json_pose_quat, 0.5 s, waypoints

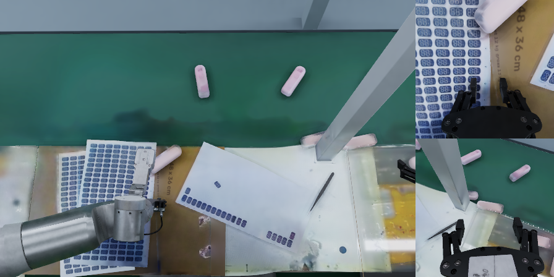R 363 -429 236, 74 31 -60, 40 -92 2, 70. L 323 148 17, 33 -2 -94, -6 -100 0, 34. Camera 111 6 1052, 34 0 -94, 0 -100 0
{"right": {"position": [0.363, -0.429, 0.236], "rotation": [0.082, -0.874, -0.187, -0.442], "gripper": 0.070}, "left": {"position": [0.323, 0.148, 0.017], "rotation": [0.005, 0.985, -0.031, 0.170], "gripper": 0.034}}

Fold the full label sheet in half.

{"left": {"rotation": [0.005, 0.985, -0.031, 0.169], "gripper": 0.014}}
